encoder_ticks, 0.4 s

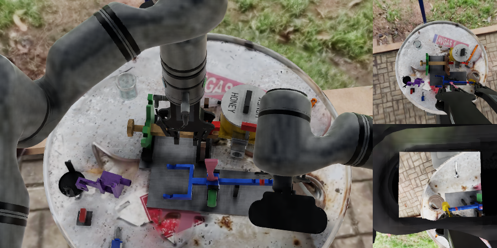R joints 80 86 -126 -96 -110 -108 89, 348 -127 105, 24 -19 -95, 18 97 -15, 7. L joints -102 -83 129 48 85 102 125, 377 45 187, 1 -1 -100, -4 -100 1, 24. Camera 12 29 846, 51 2 -86, 4 -100 0
2957,3023,618,954,799,817,3059,7,885,1106,3510,2596,3013,3212,3472,24

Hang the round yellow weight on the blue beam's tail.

2974,3016,595,967,813,842,3059,0,885,1106,3510,2596,3013,3212,3472,25
